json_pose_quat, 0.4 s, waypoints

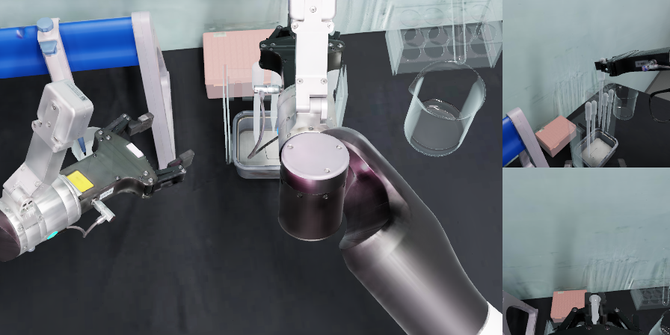R 636 -65 314, 94 -3 -33, -4 -100 -1, 8. L 529 92 251, 63 -68 -37, -74 -68 0, 59. Camera 85 10 1064, 45 -2 -89, -4 -100 0
{"right": {"position": [0.636, -0.065, 0.314], "rotation": [0.007, 0.816, -0.018, 0.578], "gripper": 0.008}, "left": {"position": [0.529, 0.092, 0.251], "rotation": [0.225, 0.758, -0.334, 0.513], "gripper": 0.059}}

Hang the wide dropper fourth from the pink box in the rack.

{"right": {"position": [0.635, -0.066, 0.250], "rotation": [0.010, 0.818, -0.016, 0.575], "gripper": 0.004}, "left": {"gripper": 0.060}}
